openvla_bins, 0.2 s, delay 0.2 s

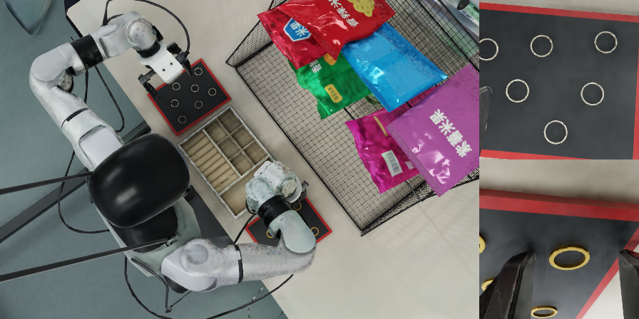R 131 101 1206, 32 37 87, 68 -73 7, 38. L -148 -166 1183, 37 58 72, -75 65 -13, 82. Camera 1220, 0 -19 -98

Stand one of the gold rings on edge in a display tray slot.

128 128 128 129 129 127 40 128 128 128 128 128 128 255
